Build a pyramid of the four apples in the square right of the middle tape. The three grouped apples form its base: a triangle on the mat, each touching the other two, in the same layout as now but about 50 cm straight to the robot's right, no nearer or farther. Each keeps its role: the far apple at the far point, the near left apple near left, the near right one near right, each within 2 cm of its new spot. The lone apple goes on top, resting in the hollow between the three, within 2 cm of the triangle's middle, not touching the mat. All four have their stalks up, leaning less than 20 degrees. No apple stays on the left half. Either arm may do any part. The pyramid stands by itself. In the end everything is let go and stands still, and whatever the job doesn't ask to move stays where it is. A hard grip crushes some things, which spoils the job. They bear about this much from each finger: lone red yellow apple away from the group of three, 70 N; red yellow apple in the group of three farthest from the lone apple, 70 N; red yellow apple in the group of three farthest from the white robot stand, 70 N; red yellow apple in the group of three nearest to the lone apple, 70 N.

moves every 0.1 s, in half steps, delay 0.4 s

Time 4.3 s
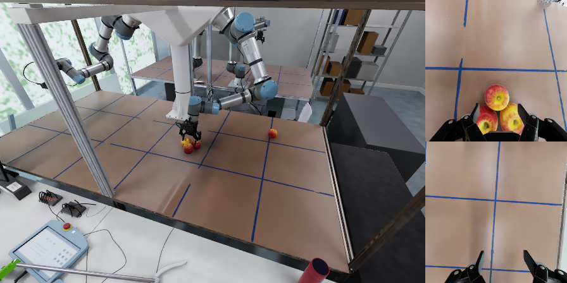C536 R202671621496600501403496522087 L459705523482598488406486531088

L491548491
L491550491
L493544495
L494538497
L496530499
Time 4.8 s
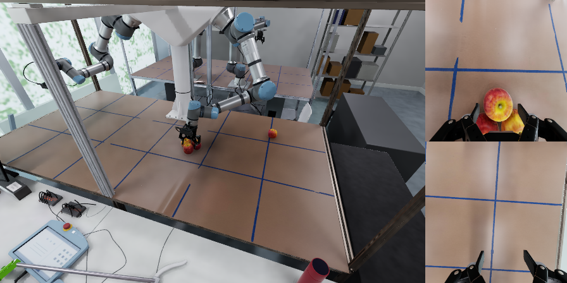C536 R202671621496600501403496522087 L458712521482598488406486531088

L498524498
L498516500
L500510500
L500506500500500500465
L500502500500500500465
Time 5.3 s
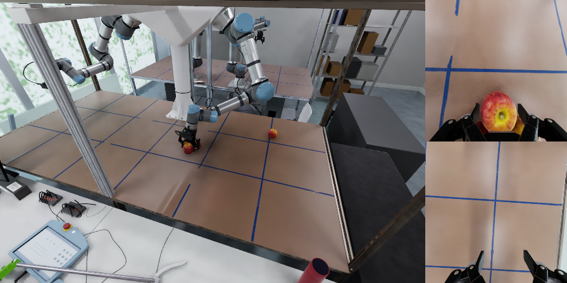C536 R202671621496600501403496522087 L457717521482598488406486531088

L500500500500500500465
hold
L500500500500500500475
L500500500500500500481
L500488500500500500481
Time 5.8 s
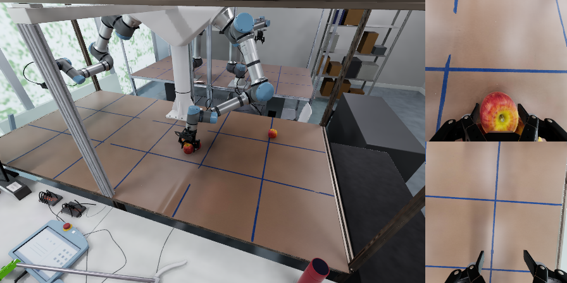C536 R202671621496600501403496522087 L457718521482598488406486531083

L500476500500500500481
L500448500
L500422498
L498394498
L494372501
L486358504
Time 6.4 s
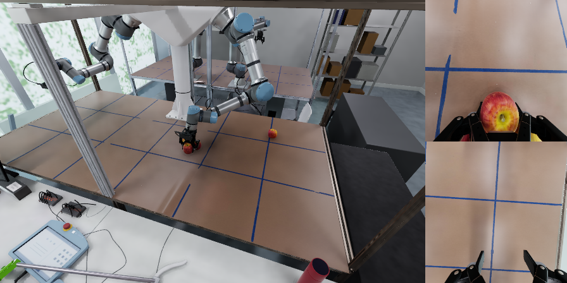C536 R202671621496600501403496522087 L457718521482598488406486531072

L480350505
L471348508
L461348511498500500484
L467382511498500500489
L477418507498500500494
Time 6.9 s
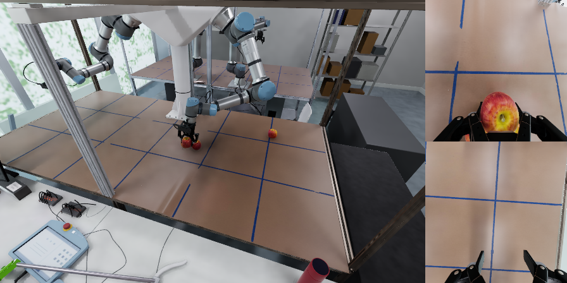C536 R202671621496600501403496522087 L456700521482598488406486531069

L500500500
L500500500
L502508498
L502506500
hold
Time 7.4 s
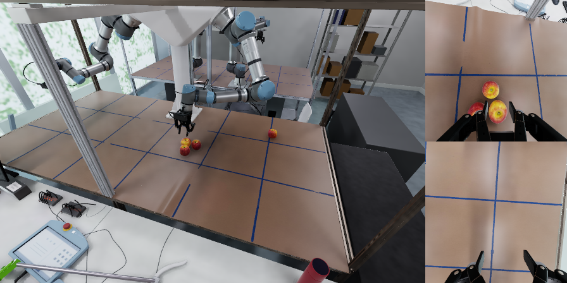C536 R202671621496600501403496522087 L451683523482598488406486531053

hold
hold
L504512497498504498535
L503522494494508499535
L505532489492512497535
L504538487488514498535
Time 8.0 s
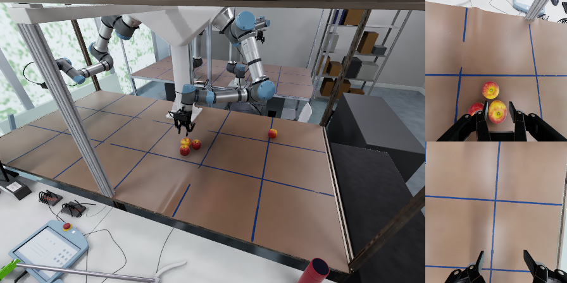C536 R202671621496600501403496522087 L451684523482597488406486532053

L506542487487516496525
L506544487485518496511
L506544485485518496500
L506546485485518496500
L506546485485518496500
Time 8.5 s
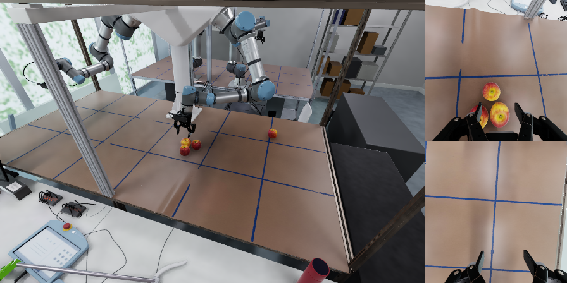C536 R202671621496600501403496522087 L451688522482597485407488536083

L506546485485518496500
L504546485486518498500
L504544485486518498500
L504544487486518498500
L502544488485516496500
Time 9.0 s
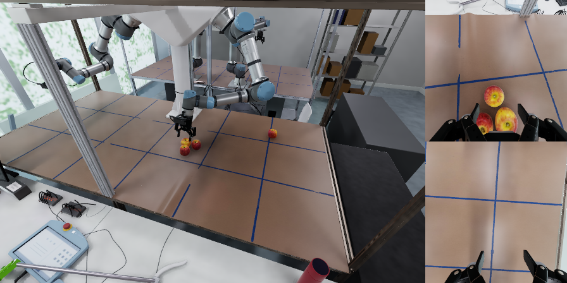C536 R202671621496600501403496522087 L452694520482596479411493545088

L501546490490512497500
L501546490492508497500
L499546492496506499500
L497546492
L495546495
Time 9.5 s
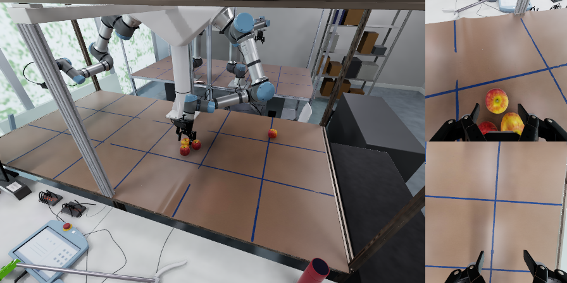C536 R202671621496600501403496522087 L453702517482595473415499553088

L495546495
L495546495
L495546493
L495546495
L495546495
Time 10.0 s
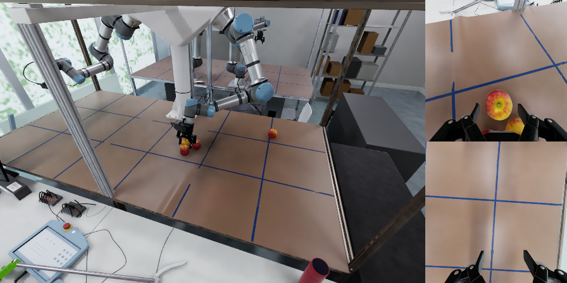C536 R202671621496600501403496522087 L453709516482594472417500555088

L495540497
L495536497
L496528499
L498520498
L498512500
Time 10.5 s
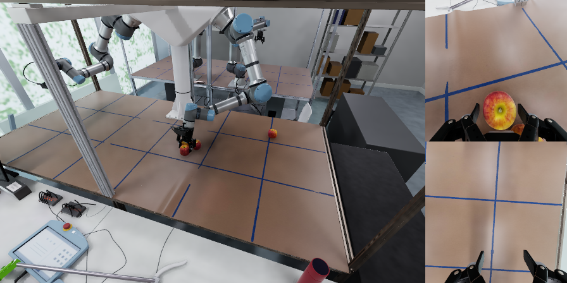C536 R202671621496600501403496522087 L452716515482594472417500556088

L498508500
L498502500500500500465
L498500500500500500465
L498498500500500500465
hold
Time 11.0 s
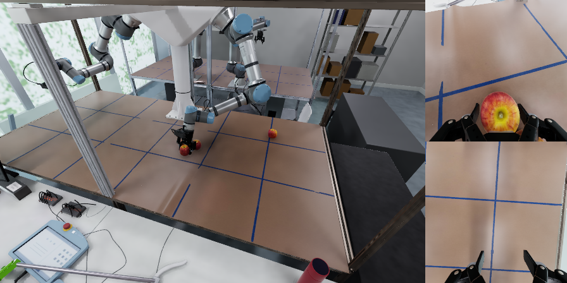C536 R202671621496600501403496522087 L452719515482594472417500556088

L500498500500500500475
L500498500500500500480
L500486500500500500480
L500474500500500500480
L500448500
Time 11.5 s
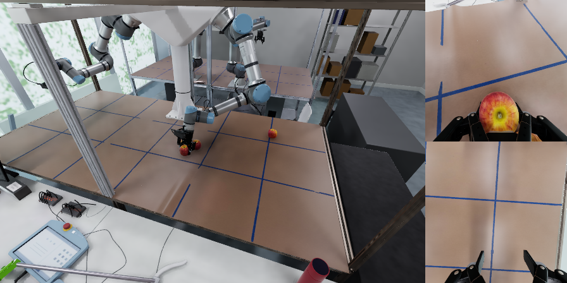C536 R202671621496600501403496522087 L452719515482594472417500556073

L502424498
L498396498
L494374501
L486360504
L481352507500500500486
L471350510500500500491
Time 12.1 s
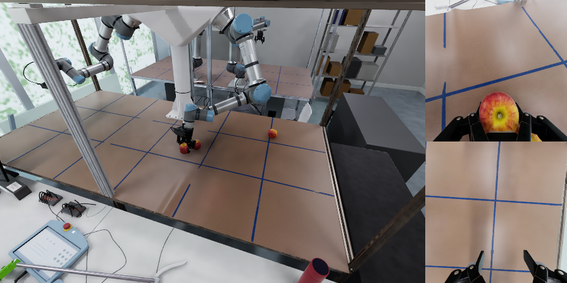C536 R202671621496600501403496522087 L451713516482594472417500556072

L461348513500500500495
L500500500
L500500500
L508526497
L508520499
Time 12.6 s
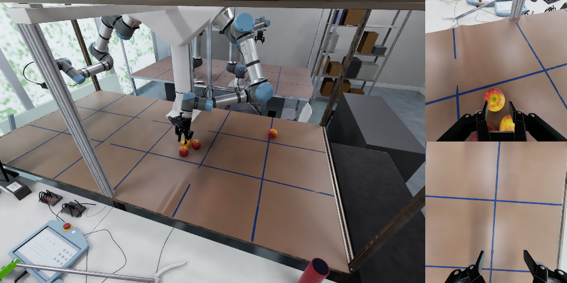C536 R202671621496600501403496522087 L448692517482594472417500555053

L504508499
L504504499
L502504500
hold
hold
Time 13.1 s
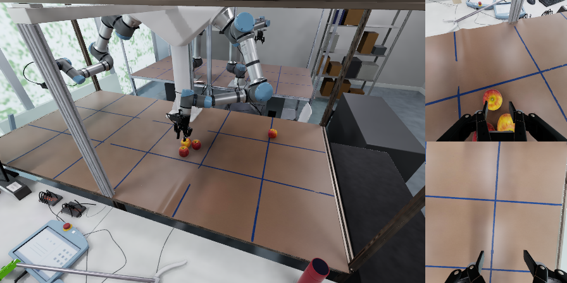C536 R202671621496600501403496522087 L448691517482594472417500555053

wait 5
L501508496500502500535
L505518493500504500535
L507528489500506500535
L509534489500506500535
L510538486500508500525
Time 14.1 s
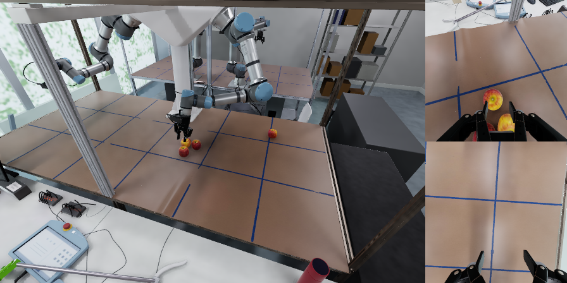C536 R202671621496600501403496522087 L448692517482594472417500555053

L510540486500508500511
L510542486500508500500
L510542486500508500500
L509542489500508500500
L507544489500508500500
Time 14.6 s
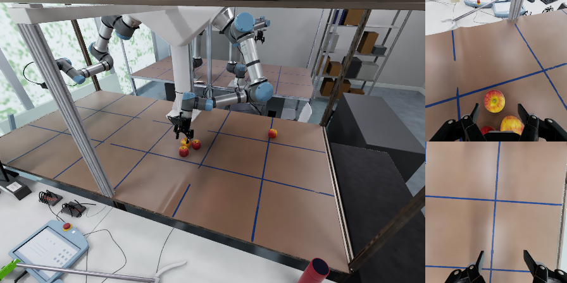C536 R202671621496600501403496522087 L449696515481594472418500557088

L505544491500508500500
L503544494
L501544496
L499542496
L498532498
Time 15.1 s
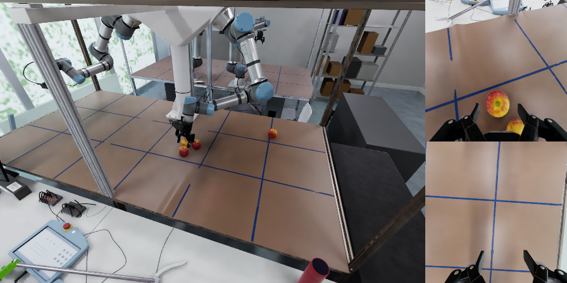C536 R202671621496600501403496522087 L451703513480594473421500561088

L496530499
L496528499
L496528499
L496526499
L496524499
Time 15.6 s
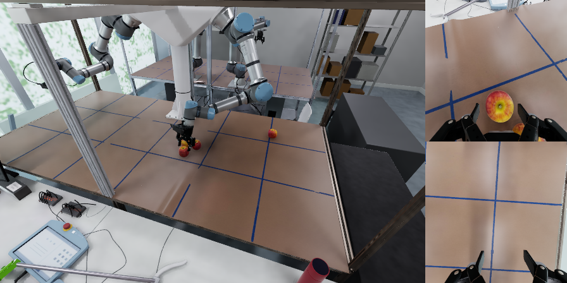C536 R202671621496600501403496522087 L451709512480594474422500562088

L496522499
L496520499
L496516499
L498514498
L498514500
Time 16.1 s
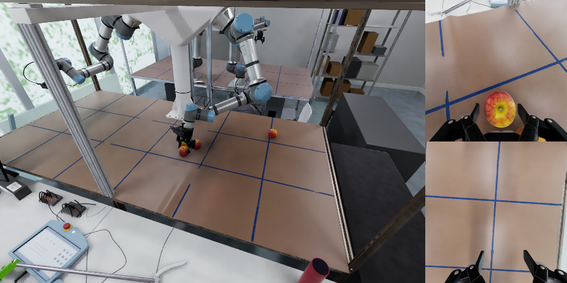C536 R202671621496600501403496522087 L451713512480594474422501562088

L498512500
L496512501
L496510501
L496510501
L496510501
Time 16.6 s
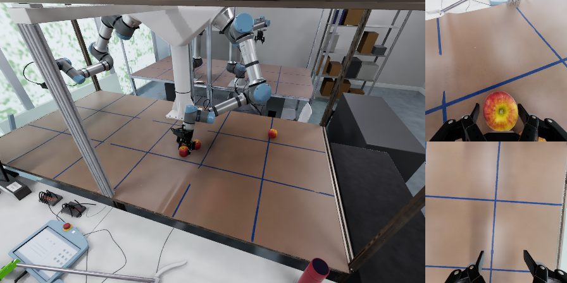C536 R202671621496600501403496522087 L451716512480594474422501562088

L496508499
L498508498
L498506498
L498506500
L496506501
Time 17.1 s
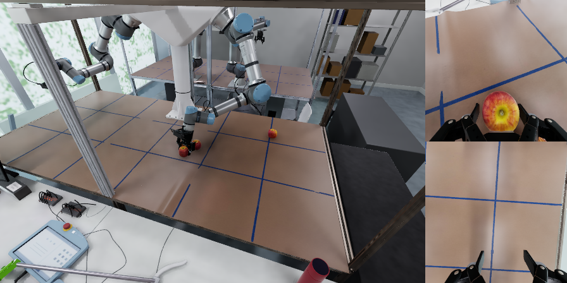C536 R202671621496600501403496522087 L451718512480594474422501562088

L496506501
L496506501
L496508501
L498508500
L498506500
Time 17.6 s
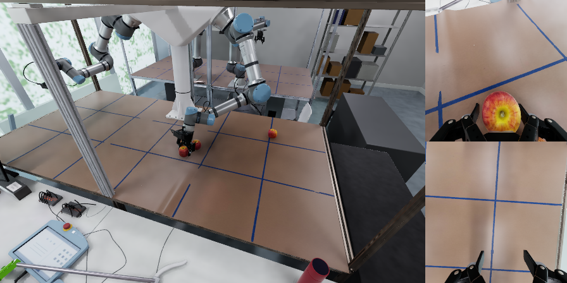C536 R202671621496600501403496522087 L451719512480594474422501562088

L498504500
hold
hold
hold
hold
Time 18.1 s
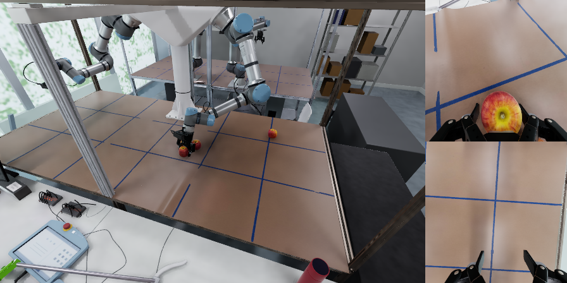C536 R202671621496600501403496522087 L451720512480594474422501562088

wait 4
L498500500500500502465
L496498499500500502465
L494498499500500502465
L494498499
L496498499500500500475
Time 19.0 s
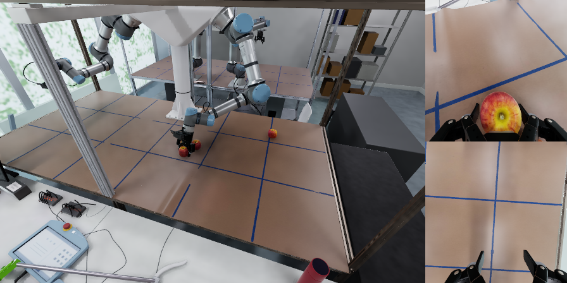C536 R202671621496600501403496522087 L451720512479594474422500562088

L496500499500500500480
L498500498500500500480
L500500498500500500480
hold
hold
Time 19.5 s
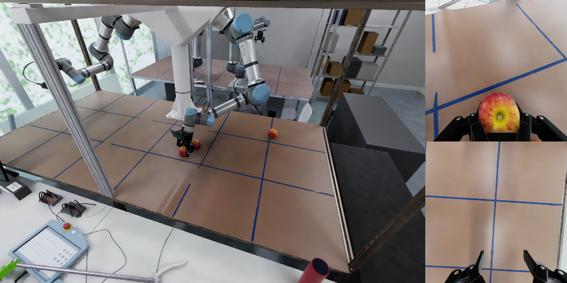C536 R202671621496600501403496522087 L450720512479594474422500563073

L500496500
L500494500
L500490500
L502486500
L502484498
L502484498
L502486498
L502490498
L502494500
L502496500
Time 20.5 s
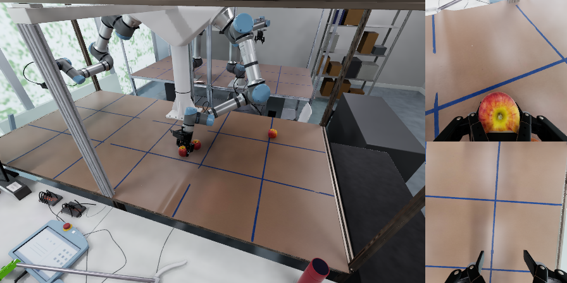C536 R202671621496600501403496522087 L450719512479594474422500563073

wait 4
L500484498
L500470498498498498490
L500438500
L500412500
L494382503
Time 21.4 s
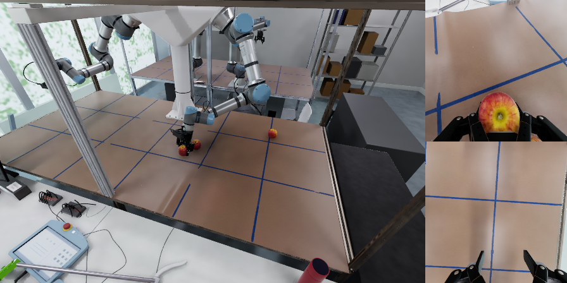C536 R202671621496600501403496522087 L450717512479594474422500563073

L487358506
L475344511
L464336517
L468372514
L475412511
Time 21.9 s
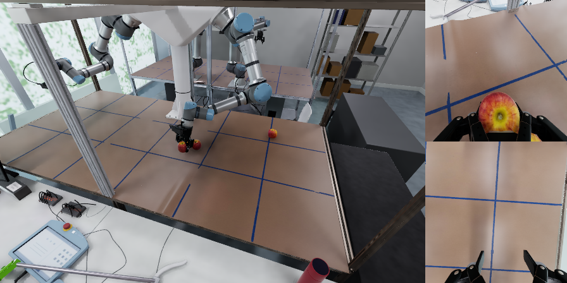C536 R202671621496600501403496522087 L449705512479594473421501562073

L485450508
L491474505
L494488503
L496494501
L496498501
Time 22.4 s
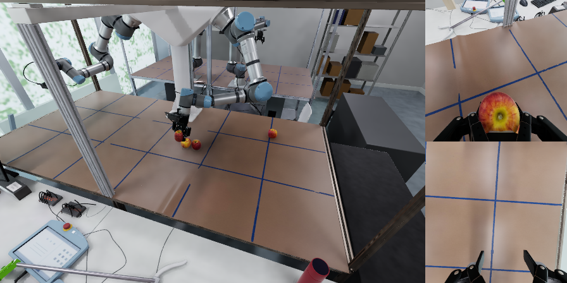C536 R202671621496600501403496522087 L446686513480594472421501562073

hold
hold
hold
hold
L494508499
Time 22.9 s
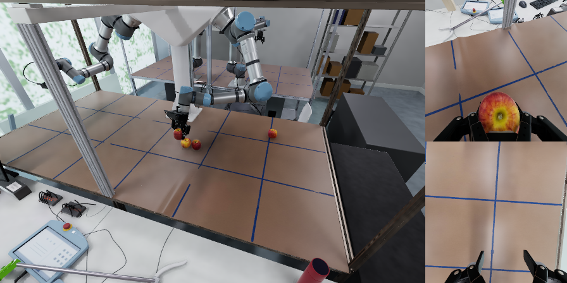C536 R202671621496600501403496522087 L445685514480594473421501562073

L471520498
L435540499
L389562503
L344582511
L299598523
L262608542
L307586538
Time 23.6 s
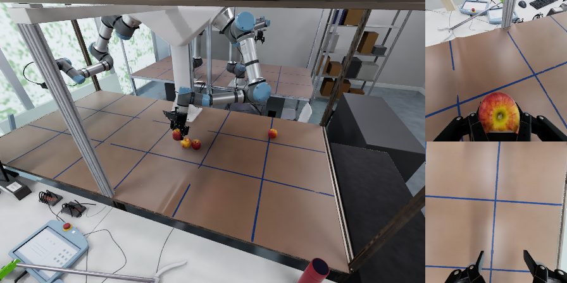C536 R202671621496600501403496522087 L440687513479594473421501562073

L288584557
L270580578
L315562567
L290558589
L277550611
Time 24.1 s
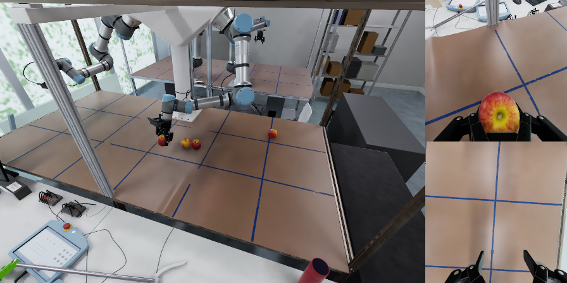C536 R202671621496600501403496522087 L411701517480594473421501562073

L321538595
L306530615
L306520629502502500490
L300512646
L307502653
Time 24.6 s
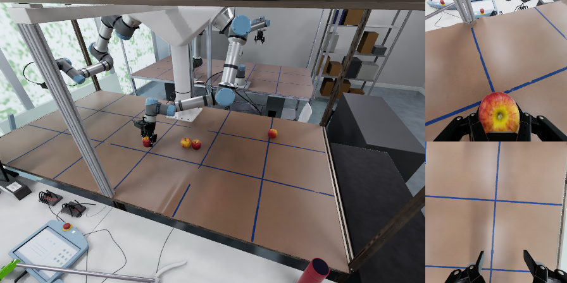C536 R202671621496600501403496522087 L383710527480594473421501562073

L328494648
L362488630
L398488599
L436490567
L463494541
